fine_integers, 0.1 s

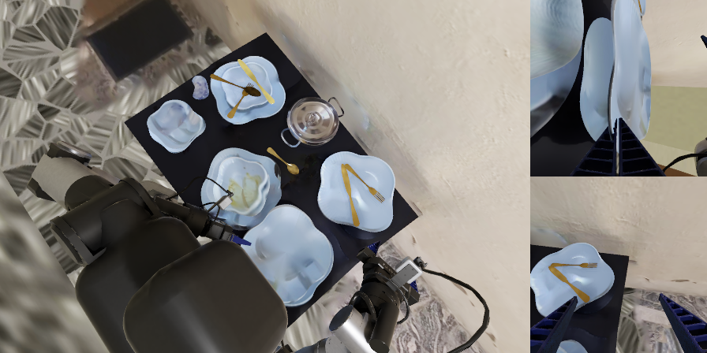R 433 -217 218, 80 14 -59, 14 -99 -4, 103. L 157 60 66, 52 -75 -41, 12 -42 90, 5. Camera 164 -13 1098, 15 19 -97, 78 -62 0
43336,-21723,21801,-27101,-1688,-13761,10340,15696,6023,6554,19773,4658,4802,478

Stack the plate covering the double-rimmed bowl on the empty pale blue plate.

43336,-21724,21802,-27101,-1688,-13761,10340,15578,5304,5942,19806,4479,4692,0
